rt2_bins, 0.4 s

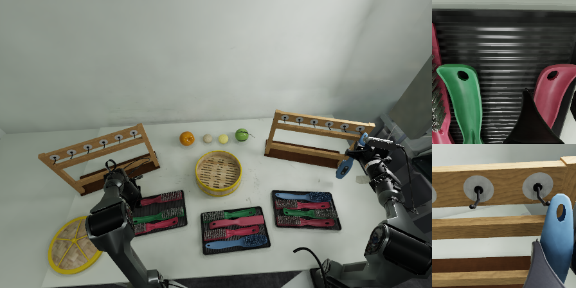R 408 -502 254, 91 -27 -33, -30 -95 -3, 28. L 333 410 36, 2 -6 -100, 99 14 1, 38. Camera -71 74 926, 62 -2 -79, -6 -100 -2

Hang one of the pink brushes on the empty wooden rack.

0 134 126 126 128 128 128 225 128 128 119 126 132 128 158
